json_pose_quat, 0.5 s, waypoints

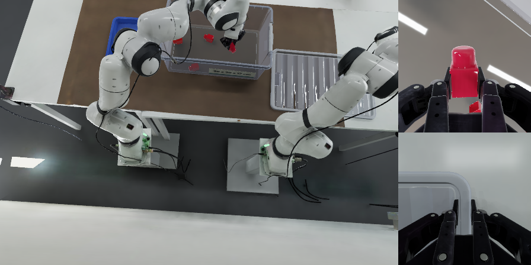R 522 -928 20, 26 -1 -97, -3 -100 0, 21. L 503 -93 127, 2 -2 -100, -53 85 -3, 32. Camera -277 30 1180, 26 1 -97, 8 -100 1
{"right": {"position": [0.522, -0.928, 0.020], "rotation": [0.002, 0.991, -0.013, 0.132], "gripper": 0.021}, "left": {"position": [0.503, -0.093, 0.127], "rotation": [0.005, -0.276, 0.961, -0.014], "gripper": 0.032}}

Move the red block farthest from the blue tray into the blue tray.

{"right": {"gripper": 0.000}, "left": {"position": [0.476, 0.138, 0.224], "rotation": [0.000, -0.334, 0.943, 0.003], "gripper": 0.000}}
